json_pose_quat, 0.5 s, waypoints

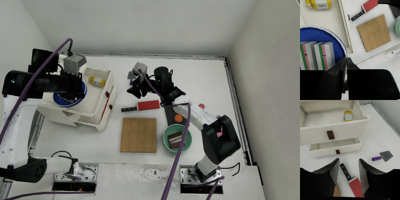R 365 44 240, 35 90 -27, 93 -36 -1, 40. L 259 226 344, 48 -33 -81, -39 -91 14, 4. Camera -89 -42 963, 47 0 -88, 3 -100 2
{"right": {"position": [0.365, 0.044, 0.240], "rotation": [0.344, -0.659, -0.447, -0.497], "gripper": 0.040}, "left": {"position": [0.259, 0.226, 0.344], "rotation": [0.128, 0.936, -0.169, 0.281], "gripper": 0.004}}

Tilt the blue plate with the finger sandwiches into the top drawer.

{"right": {"position": [0.365, 0.044, 0.239], "rotation": [0.344, -0.660, -0.447, -0.496]}, "left": {"position": [0.281, 0.173, 0.330], "rotation": [0.146, 0.915, -0.203, 0.315], "gripper": 0.000}}
